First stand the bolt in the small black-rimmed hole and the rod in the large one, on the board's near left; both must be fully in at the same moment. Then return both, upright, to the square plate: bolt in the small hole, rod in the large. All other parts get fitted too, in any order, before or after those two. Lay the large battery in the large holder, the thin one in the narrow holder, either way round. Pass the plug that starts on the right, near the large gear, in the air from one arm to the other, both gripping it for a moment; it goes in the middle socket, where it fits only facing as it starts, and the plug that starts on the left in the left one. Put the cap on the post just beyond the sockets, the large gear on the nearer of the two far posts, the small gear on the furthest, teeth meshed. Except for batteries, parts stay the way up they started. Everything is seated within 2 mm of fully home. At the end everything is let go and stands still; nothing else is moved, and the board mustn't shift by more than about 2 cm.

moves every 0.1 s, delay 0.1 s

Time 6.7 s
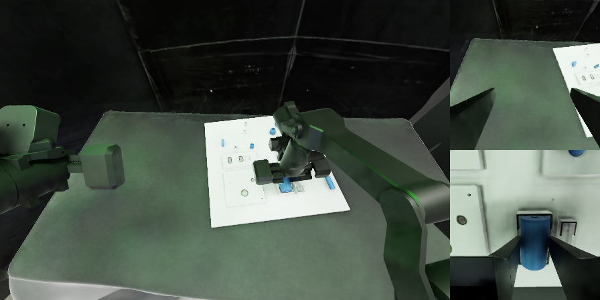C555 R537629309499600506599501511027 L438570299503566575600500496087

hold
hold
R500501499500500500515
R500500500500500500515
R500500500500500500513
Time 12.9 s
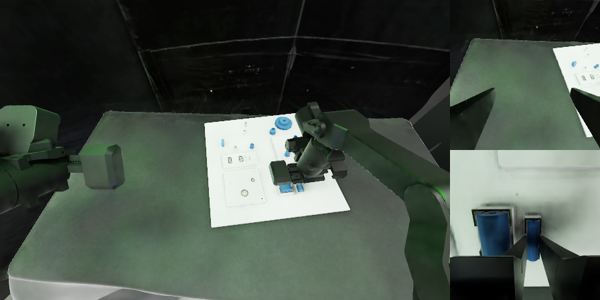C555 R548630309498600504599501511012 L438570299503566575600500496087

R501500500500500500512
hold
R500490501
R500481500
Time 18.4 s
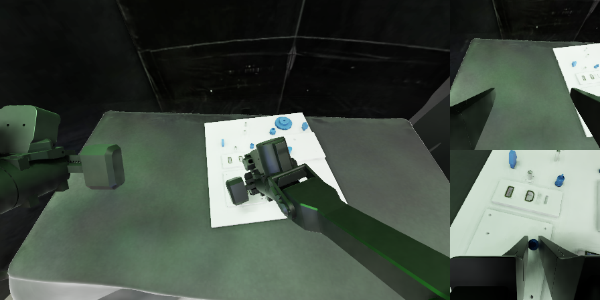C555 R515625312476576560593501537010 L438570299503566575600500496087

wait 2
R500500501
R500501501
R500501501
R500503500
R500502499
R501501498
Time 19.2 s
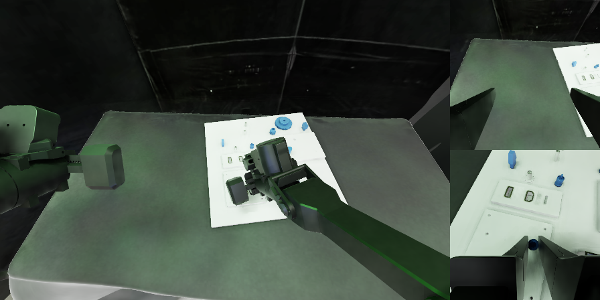C555 R515625313475576560593501537010 L438570299503566575600500496087

R500501498499500500490
R501501499498500499490
R500501501495500498490
R499503503492501497490
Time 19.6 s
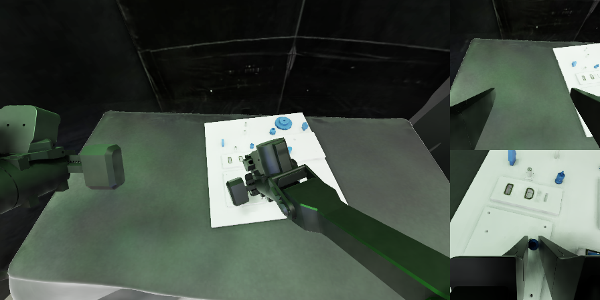C555 R515626312476578558593501537010 L438570299503566575600500496087

R498505503492500497490
R498507503493500497490
R499505502496500498490
hold
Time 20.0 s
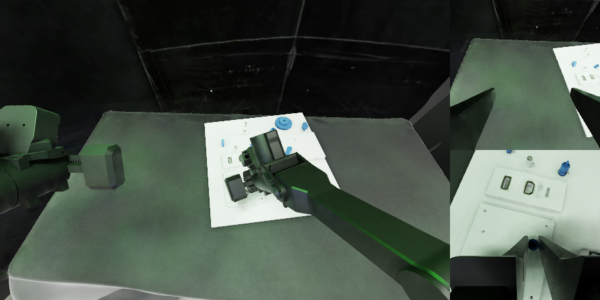C555 R515628313480584550593501536010 L438570299503566575600500496087

hold
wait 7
R500500500500500500518
R500500499500500500518
R500499500500500500517
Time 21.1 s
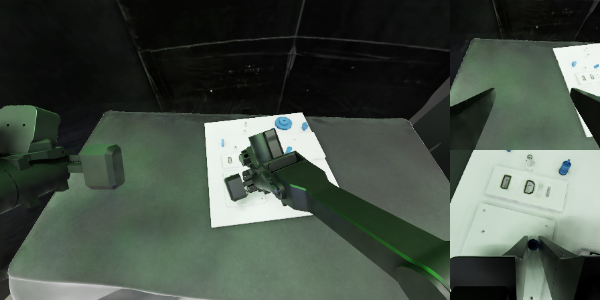C555 R515628313480585550593501536020 L438570299503566575600500496087

hold
R500490500
R500483499
R509474505499502500512
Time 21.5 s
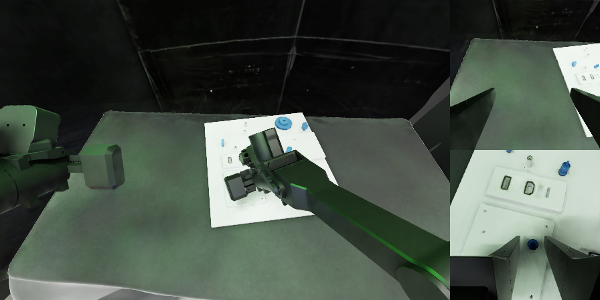C555 R515626313480585549593501536028 L438570299503566575600500496087

R516471510497504500512
R530477520494507499506
R539487526492509498500
R545496530491511498500
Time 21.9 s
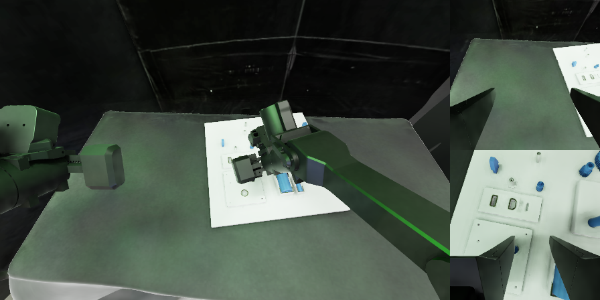C555 R523616319484587546595502530039 L438570299503566575600500496087

R544499530491511498500
R539501527492510498500
R534501523494509498500
R524504516496506499500
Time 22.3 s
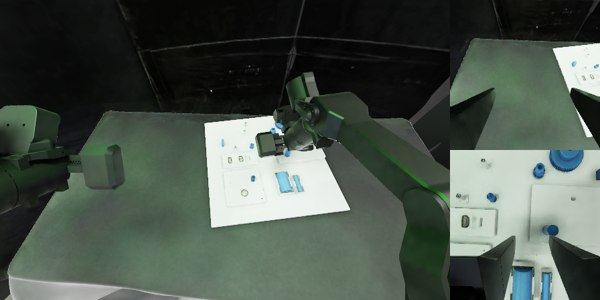C555 R540616331493593537599502515039 L438570299503566575600500496087

R515505510497504499500
R506504504
R501501502
hold
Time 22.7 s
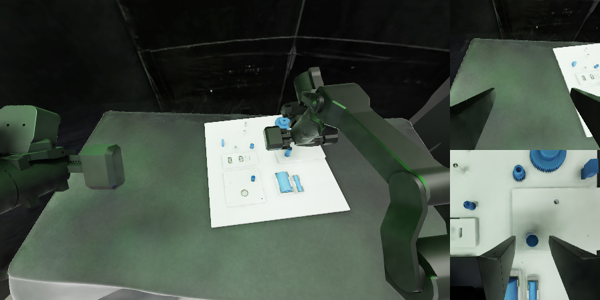C555 R545618334496594533599501511039 L438570299503566575600500496087

hold
hold
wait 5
R501509500500500500489
R501517500500500500489
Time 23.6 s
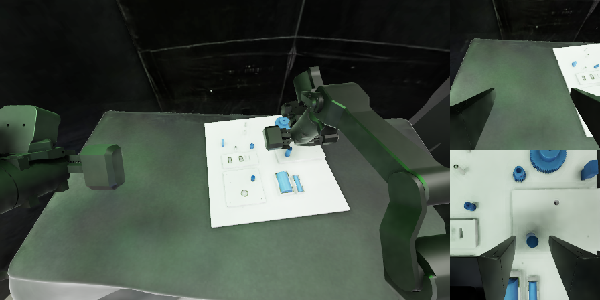C555 R545619334496594534599501511035 L438570299503566575600500496087

R501519499
R501517500
R500509500500500500471
R500503500500500500471
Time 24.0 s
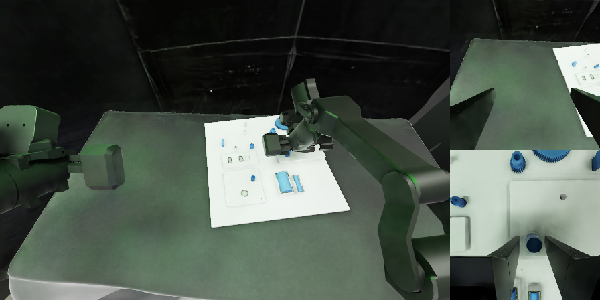C555 R545625334496594533599501511022 L438570299503566575600500496087

R500500500500500500486
R500500500500500500487
R500500500500500500487
hold
R500492499
R500484499
R496477496500499500490
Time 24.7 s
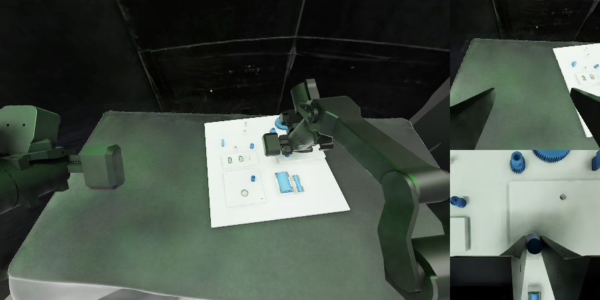C555 R545624334496594533599501511013 L438570299503566575600500496087

R492473492501498501490
R480480481502494501490
R469487473502491501490
R461495467502489501490
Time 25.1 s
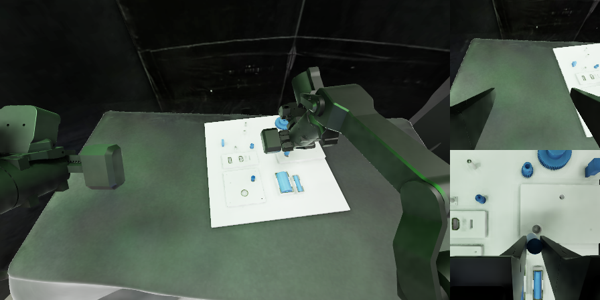C555 R540615329494594535599501515013 L438570299503566575600500496087

R459499466503489501490
R460500465504489501490
R460501465503489501490
R461502467503489501490
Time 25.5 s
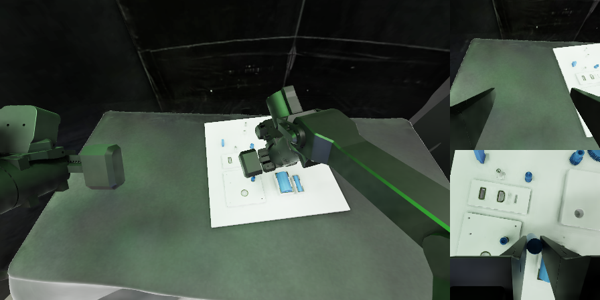C555 R524615315487592537595501531013 L438570299503566575600500496087

R462505468503489501490
R470513474502492501490
R477518481502494501490
R488519490501497500490
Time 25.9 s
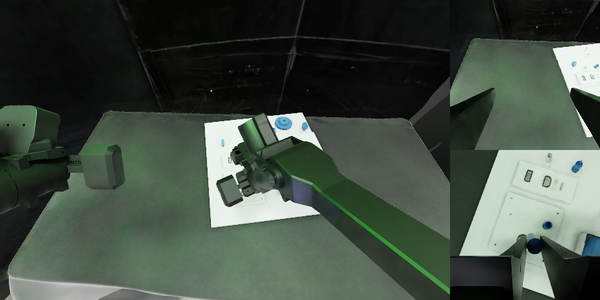C555 R510618304480590538590501543013 L438570299503566575600500496087

R495516496
R499508499
R500503500
hold
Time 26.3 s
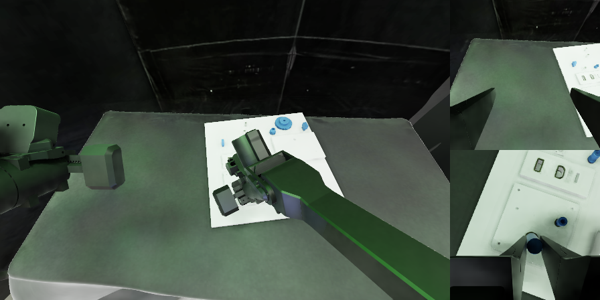C555 R508623302480590538589501545013 L438570299503566575600500496087

hold
R500500500
R500501501
R500502500
R500504499
R501503499
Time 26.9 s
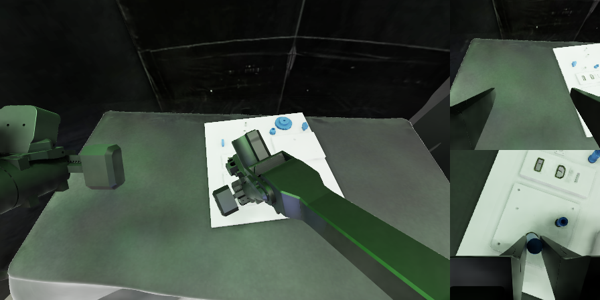C555 R508623302480590538589501545013 L438570299503566575600500496087

R501502498
hold
R500501499498500500490
R499502500496500498490
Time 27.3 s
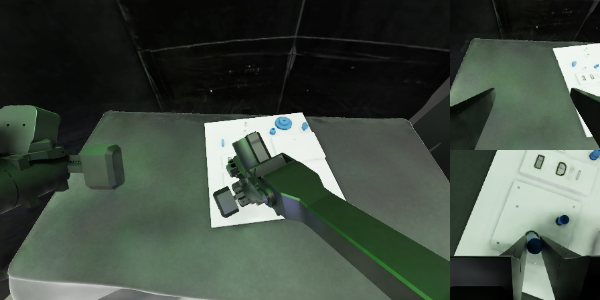C555 R509624302480590538589501545013 L438570299503566575600500496087

R499502502494500497490
R499505502494500497490
R498506502495499498490
R499503502497499499490
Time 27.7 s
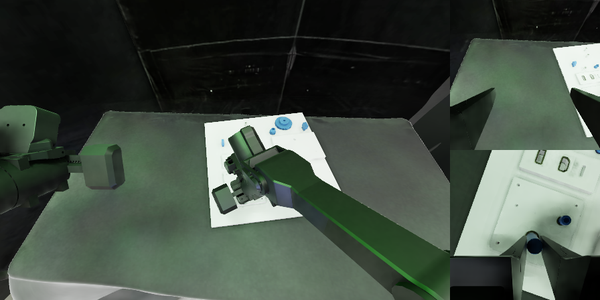C555 R508625302483593531589501545013 L438570299503566575600500496087

hold
hold
hold
hold
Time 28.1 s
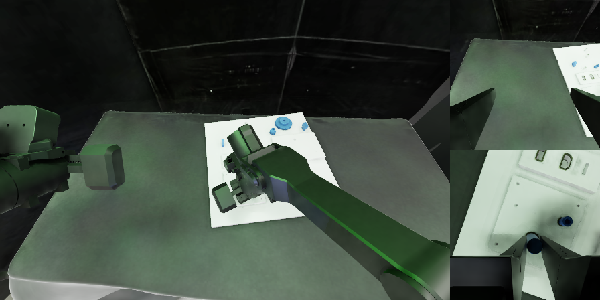C555 R508626302484594530589501545013 L438570299503566575600500496087

R500499500501500500519
R500500500500500500519
R500500499500500500518
hold
R500492500
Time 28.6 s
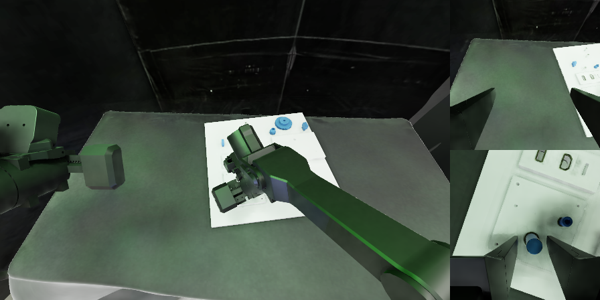C555 R508626302484594530589501545033 L438570299503566575600500496087

R500483500
R501477500
R503476501501501500500
R510481515508504504500
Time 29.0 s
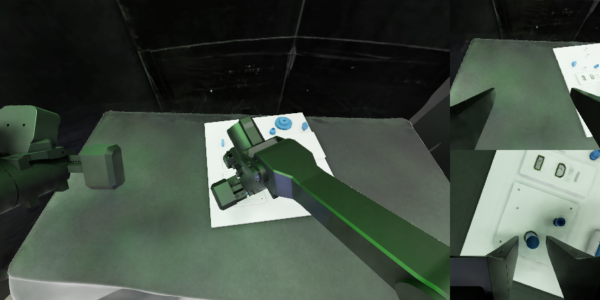C555 R508619303484594530589501545032 L438570299503566575600500496087

R519487529515507507500
R519506528514507506500
R513521520510505504500
R505525508504502502500
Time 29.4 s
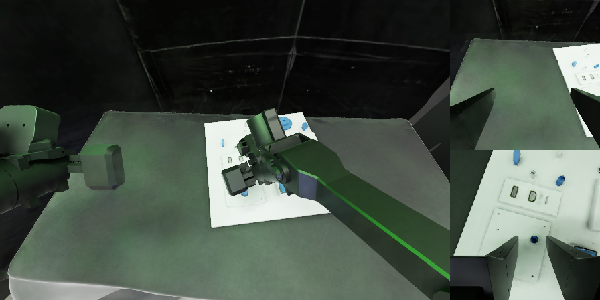C555 R514618312480586546593501538032 L438570299503566575600500496087

R503519503
R500509500
R499503500
hold
